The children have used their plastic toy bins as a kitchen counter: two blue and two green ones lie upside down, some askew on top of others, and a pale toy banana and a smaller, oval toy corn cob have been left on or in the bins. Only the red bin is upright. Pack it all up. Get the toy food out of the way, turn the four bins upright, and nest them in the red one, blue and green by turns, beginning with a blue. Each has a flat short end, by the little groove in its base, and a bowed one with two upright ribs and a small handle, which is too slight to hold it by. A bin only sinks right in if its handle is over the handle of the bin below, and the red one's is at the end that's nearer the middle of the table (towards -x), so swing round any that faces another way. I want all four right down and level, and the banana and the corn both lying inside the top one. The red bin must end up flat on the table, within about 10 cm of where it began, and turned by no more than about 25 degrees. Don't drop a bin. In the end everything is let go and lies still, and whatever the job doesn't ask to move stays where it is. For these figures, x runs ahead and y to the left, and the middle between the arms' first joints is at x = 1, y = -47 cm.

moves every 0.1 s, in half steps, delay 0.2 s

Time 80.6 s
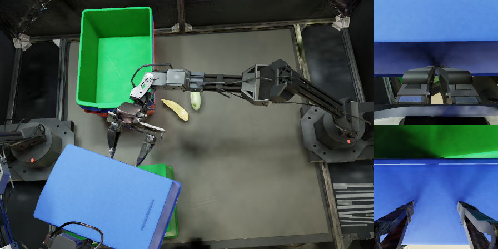C572 R461711294467527409594500466063 L442709246522576561406500534000

R525492404498486500500 L522498534508492499500
R530492394498486500500 L523498538508494499500
R538484395500494500500 L519494542508502499500
R544478393500502500500 L516488547508508499500
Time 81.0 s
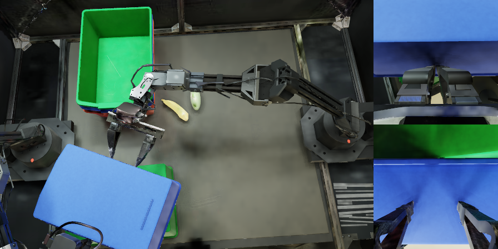C572 R460711294467526409594499465063 L441709247522576561406499535000

R548474389502506500500 L516486549508514497500
R551476386502506500500 L518486548506516494500
R551478382502506500500 L522486550507516492500
R551478384500508500500 L524488552507514492500
